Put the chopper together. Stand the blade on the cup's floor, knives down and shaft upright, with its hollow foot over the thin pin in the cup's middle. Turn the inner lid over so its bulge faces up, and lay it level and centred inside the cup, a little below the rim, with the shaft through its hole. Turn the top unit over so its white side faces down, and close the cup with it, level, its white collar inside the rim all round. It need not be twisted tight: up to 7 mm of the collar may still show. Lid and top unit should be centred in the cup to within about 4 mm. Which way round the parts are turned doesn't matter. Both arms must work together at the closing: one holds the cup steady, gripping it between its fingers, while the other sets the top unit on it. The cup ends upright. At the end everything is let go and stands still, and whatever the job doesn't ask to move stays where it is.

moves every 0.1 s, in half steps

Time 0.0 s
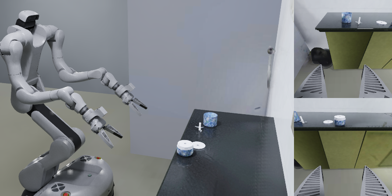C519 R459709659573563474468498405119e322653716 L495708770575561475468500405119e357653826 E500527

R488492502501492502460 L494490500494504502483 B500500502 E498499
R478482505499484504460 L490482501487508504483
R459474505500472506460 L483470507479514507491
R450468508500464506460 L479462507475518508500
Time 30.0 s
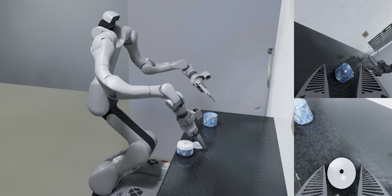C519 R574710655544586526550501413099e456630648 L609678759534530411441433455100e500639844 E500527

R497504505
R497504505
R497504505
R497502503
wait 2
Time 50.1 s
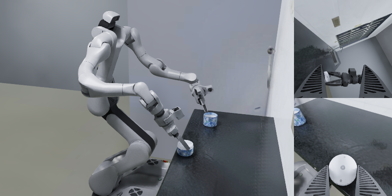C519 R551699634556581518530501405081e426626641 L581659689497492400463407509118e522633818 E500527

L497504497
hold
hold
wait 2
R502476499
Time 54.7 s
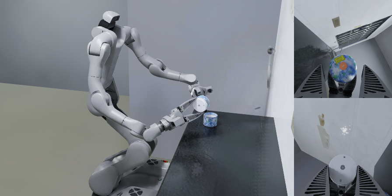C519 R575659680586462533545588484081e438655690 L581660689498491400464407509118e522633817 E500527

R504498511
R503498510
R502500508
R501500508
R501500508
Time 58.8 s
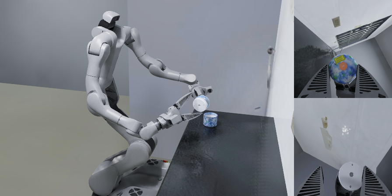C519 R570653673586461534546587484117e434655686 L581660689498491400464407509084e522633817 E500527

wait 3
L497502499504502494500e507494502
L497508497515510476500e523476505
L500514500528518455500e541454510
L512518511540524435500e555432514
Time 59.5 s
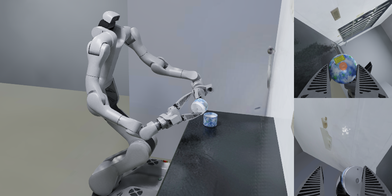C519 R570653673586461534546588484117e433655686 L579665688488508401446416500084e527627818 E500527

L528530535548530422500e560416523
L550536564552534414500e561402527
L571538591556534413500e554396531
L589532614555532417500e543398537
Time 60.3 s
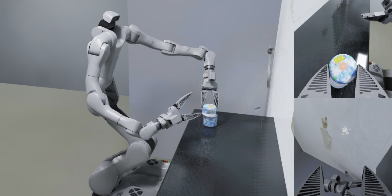C519 R570653673586461534546588484117e433655686 L600681723495580440400496504084e541596827 E500527

L522490524506504487500e502482512
L509494508
L504498501
hold
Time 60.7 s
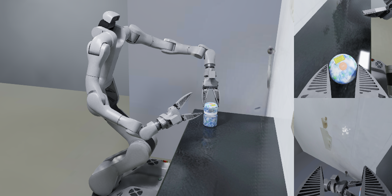C519 R570653673586461534546588484117e434655686 L602680725497581441400500506084e542594829 E500527

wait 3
R505508509497500503500e500500500
R521526533487496504500e507500496
R539548563471492507500e520498489
R555568581454490508500e531496484
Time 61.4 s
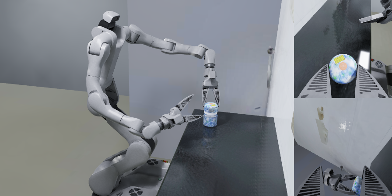C519 R575661682586471542542587474117e435654685 L602680725497581441400500506084e542594829 E500527

R561582592442488508500e536494480
R561590592430486505500e541492476
R556592583424484499500e544488473
R548588571420482492500e545486469
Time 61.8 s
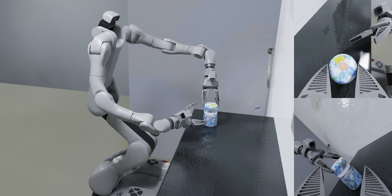C519 R585682703580500559544567440117e442653681 L602680725497581441400500505084e542594829 E500527

R540580554418480486500e542484468
R534568542422478481500e540484468
R526556529428478479500e536484469
R519544519436478476500e529484472
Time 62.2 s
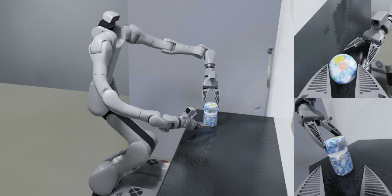C519 R589698713572525565560524424117e448650675 L602680725497581441400500505084e542594829 E500527

R513530515449480478500e524486476
R509520510461484483500e519488481
R506508504475490489500e513492488
R503500503490494495500e507496496
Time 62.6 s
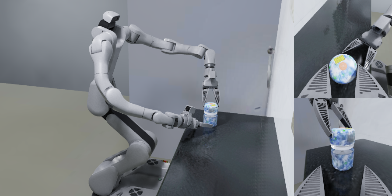C519 R590703715569534564568501427117e451648672 L602680725497581441400500505084e542594829 E500527

R503498503
R501498504
R500496506
R500496506
R500498506
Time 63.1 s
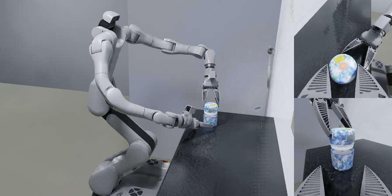C519 R591703715568534565569500427117e452648672 L602680725497581441400500505084e542594829 E500527

R499498504
hold
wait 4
R515504514
R530506528
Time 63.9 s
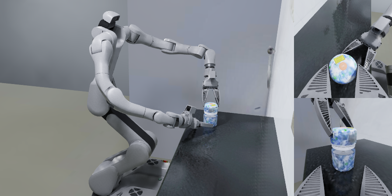C519 R592704717568534565569500428117e453648673 L602680725497581441400500505084e542594829 E500527

R526500521
R525496519501502497495
R525500519501502497495
R526500521502500499493
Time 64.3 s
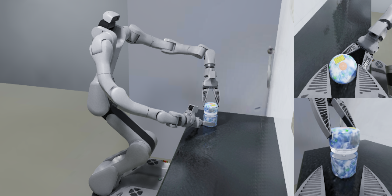C519 R596704722568533565569500428111e457648677 L602680725497581441400500505084e542594829 E500527

R524498515
R516498510
R513498508
R511500509
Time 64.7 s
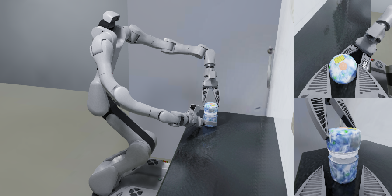C519 R599704724568533566570500428108e461648679 L602680725497581441400500505084e542594829 E500527

R511498509
R513498506
R512500505
R512500505
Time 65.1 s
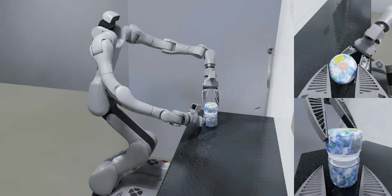C519 R601704726568533566570500428108e463647680 L602680725497581441400500505084e542594829 E500527

R509500503
R506498500
hold
R502500499500502500495
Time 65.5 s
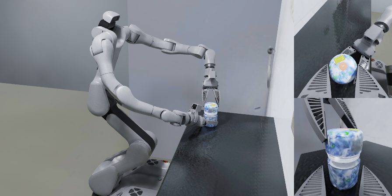C519 R601704726568533566570500428107e463647680 L602680725497581441400500505084e542594829 E500527

R504500499500502500495
R499504498498500501492
R499506496498500501492
R501502497500500500492
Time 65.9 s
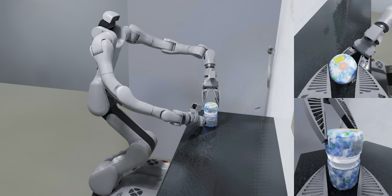C519 R601704726568533565569500428094e463647680 L602680725497581441400500505084e542594829 E500527

R501500497500500500492
R501496502500500500492
R501496504500500500492
R499502498500500500492
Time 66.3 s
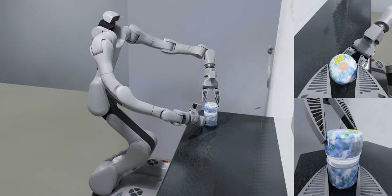C519 R602704726568533565569499428087e463647680 L602680725497581441400500505084e542594829 E500527

R499504498500500500495
R500500500500500500495
R501496502500500500506
hold
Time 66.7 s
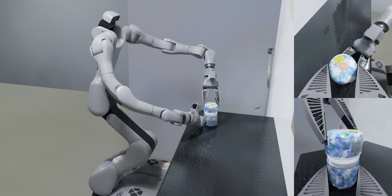C519 R602703727568533565569499428087e463647680 L602680725497581441400500505084e542594829 E500527

hold
R499504498
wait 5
L501510504
L501518504
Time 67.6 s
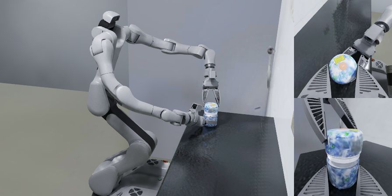C519 R602704726568533565569499428087e463647680 L603680725497581441400500505084e542594828 E500527

L499516504
L497516503
L499516503e504492494
L499518503e504490494
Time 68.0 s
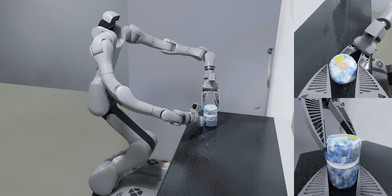C519 R602704726568533565569500428087e463647680 L602684725497581441400500506084e542594828 E500527

L505504503
L503504501
L501508502
L498512501
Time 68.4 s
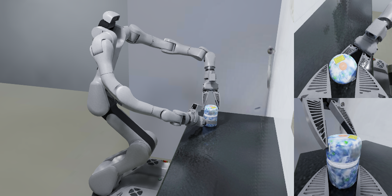C519 R602704726568534565569500428087e463647680 L603684725497581441400500506084e542594828 E500527

L496512501
L497510503
L499506503
L499504503
L499504503
L499504503
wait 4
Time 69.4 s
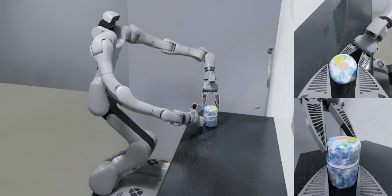C519 R601704726568533565569500428087e463647680 L602685726497581441400500506084e542594828 E500527

L500502500503500501526
L500502500503500501526
L500498500500500500518
hold
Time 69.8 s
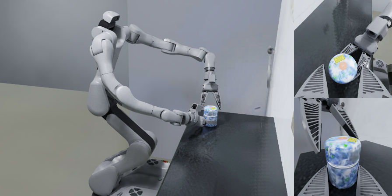C519 R602704726568533565569500428087e463647680 L602686726497581442400500505108e542594828 E500527

R491490490500500500530 L500484506
R479482481500500500530 L500470513
R464484465501502502519 L503452522
R456484460 L503442528
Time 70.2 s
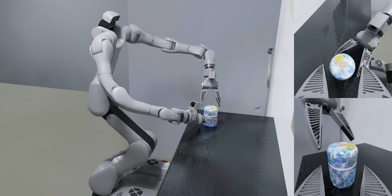C519 R598698723569532565569499428115e458648676 L602680729497581442400500506108e541591831 E500527

R461490464 L503450524
R468498472 L502462518e499466517
R481504485 L499480509e502476508
R489510493 L508484504
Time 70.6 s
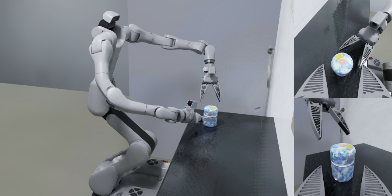C519 R594695719569532565569499428115e452648672 L602674732496581442400499505108e541587834 E500527

R494510496 L503492497
R496510495 L501496497
R496510495 L501496497
R496508495
R497508497
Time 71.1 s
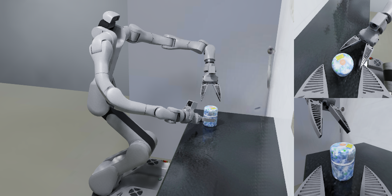C519 R593696719569533565569499428115e452648671 L603674732497581442400500505108e541587834 E500527

R499504498
hold
hold
hold
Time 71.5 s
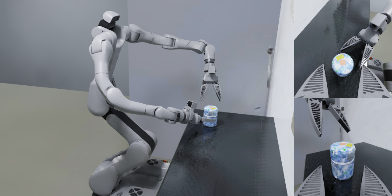C519 R593697718568533565569500428115e452648671 L603673732497581442400500505108e541587834 E500527

hold
hold
hold
hold
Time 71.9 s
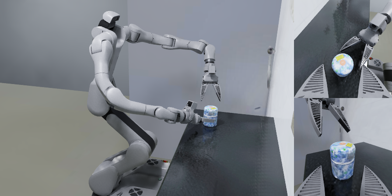C519 R593697718568533565569500428115e452648671 L603673732497581442400500505108e541587834 E500527

hold
hold
hold
hold
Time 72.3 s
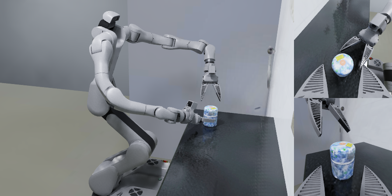C519 R593697718568533565569500428115e452648671 L603673732497581442400500505108e541587834 E500527

done
